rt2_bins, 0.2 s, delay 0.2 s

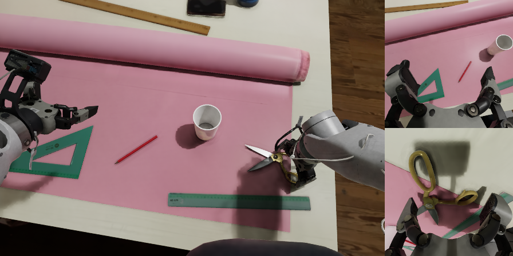R 441 -227 17, 1 0 -100, -88 -48 -1, 121. L 458 345 314, 79 -21 -57, -27 -96 -2, 121. Camera 181 52 855, 39 4 -92, 9 -100 0

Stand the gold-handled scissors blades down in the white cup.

0 128 128 124 128 128 128 0 128 128 128 128 128 128 0
